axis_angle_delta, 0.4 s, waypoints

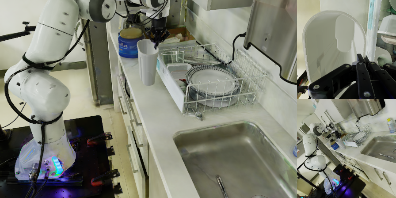R 537 461 231, -8 0 -100, 100 -2 -8, 4. Camera 157 -775 848, 21 77 -60, 96 -26 0

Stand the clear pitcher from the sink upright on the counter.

position: -0.1 0.2 -1.9; rotation: -0.87 -0.50 0.02 1.4; gripper: 0.0
